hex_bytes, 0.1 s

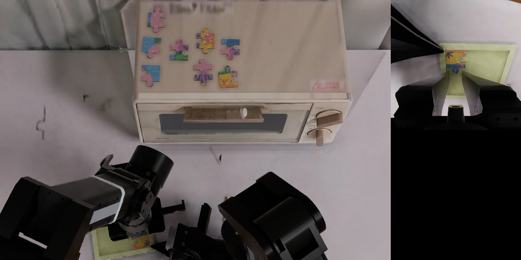R -66 1100 263, -92 34 20, -21 0 -98, 0. L -103 1097 300, -3 100 8, -98 -1 -20, 19. Camera 1112, 0 91 41, 100 0 0

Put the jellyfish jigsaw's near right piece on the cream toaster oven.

800800800800800800FFF800800800800800800CBF
